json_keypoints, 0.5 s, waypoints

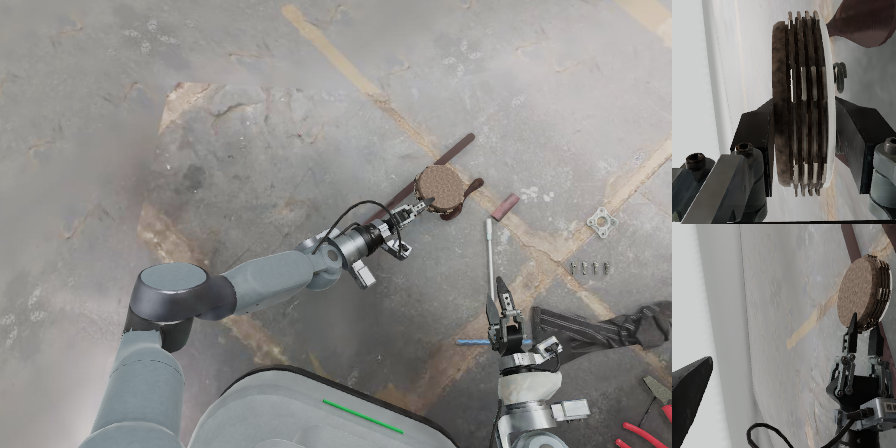R 349 -140 247, 82 45 -34, -30 -17 -94, 96. L 490 6 69, 75 -60 -29, -26 14 -96, 30. Camera 281 99 1143, 9 8 -99, 35 -94 -5
{"right": {"points": [250.5, -194.5, 287.6, 366.7, -130.7, 301.2, 332.2, -150.0, 192.1]}, "left": {"points": [400.1, 77.9, 104.0, 483.2, 9.8, 44.9, 496.2, 2.6, 92.9]}}

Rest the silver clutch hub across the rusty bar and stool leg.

{"right": {"points": [250.7, -194.6, 287.6, 366.9, -130.8, 301.2, 332.5, -150.1, 192.3]}, "left": {"points": [394.4, 72.4, 93.2, 485.2, 7.0, 48.7, 490.3, 4.2, 67.8]}}
